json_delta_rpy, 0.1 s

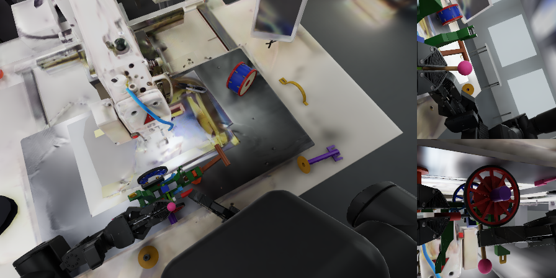R 258 -1 79, 86 51 2, -2 0 100, 13. L 256 71 117, 0 -100 -2, -94 1 -33, 6. Camera 137 14 757, 35 -19 -92, -47 -88 0

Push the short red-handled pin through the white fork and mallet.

{"right": {"position": {"x": -0.8, "y": 0.5, "z": -0.9}, "rotation": {"roll": 0.0, "pitch": 0.2, "yaw": 0.1}, "grip": 0.00}, "left": {"rotation": {"roll": 0.1, "pitch": 0.3, "yaw": 0.0}, "grip": 0.18}}
